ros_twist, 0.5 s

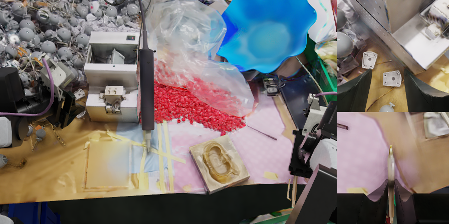R 297 -329 17, 42 -5 -91, -9 -100 1, 9. L 372 222 50, 75 -49 -44, -57 -82 -7, 47. Camera -64 -85 813, 50 8 -86, 16 -99 0

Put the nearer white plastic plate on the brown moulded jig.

right_twist: {linear: {x: 0.000, y: 0.001, z: 0.000}, angular: {x: 0.00, y: 0.00, z: 0.00}}
right_gripper: {position: 0.004}
left_twist: {linear: {x: -0.003, y: 0.000, z: -0.032}, angular: {x: -0.03, y: 0.09, z: 0.06}}
left_gripper: {position: 0.046}
